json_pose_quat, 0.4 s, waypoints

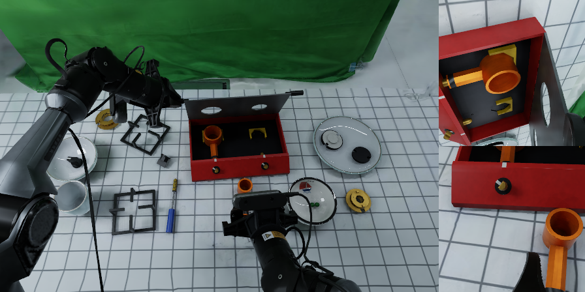R 279 -47 86, 75 16 -64, 18 -98 -3, 54. L 497 127 158, 34 -47 -81, 94 9 34, 12. Camera 89 18 676, 49 1 -87, 1 -100 0
{"right": {"position": [0.279, -0.047, 0.086], "rotation": [0.053, -0.902, -0.073, -0.423], "gripper": 0.054}, "left": {"position": [0.497, 0.127, 0.158], "rotation": [0.302, 0.672, 0.675, -0.049], "gripper": 0.012}}

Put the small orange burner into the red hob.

{"right": {"position": [0.280, -0.052, 0.064], "rotation": [0.033, -0.901, -0.070, -0.427]}, "left": {"rotation": [0.302, 0.671, 0.675, -0.049], "gripper": 0.000}}
